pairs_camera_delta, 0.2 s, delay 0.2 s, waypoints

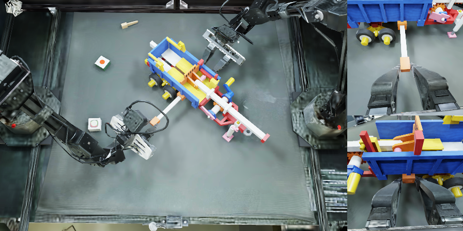R 102 -141 1041, -62 77 16, -73 -64 23, 24. L -64 26 981, 60 -40 70, 73 63 -26, 18. Camera 993, 0 -35 -93

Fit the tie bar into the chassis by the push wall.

R: position x=+0 y=+0 z=+0 rotation rx=-0.2 ry=-0.1 rz=+0.1 grip=-24 | L: position x=+6 y=-7 z=+3 rotation rx=+0.5 ry=-0.6 rz=-0.2 grip=-18
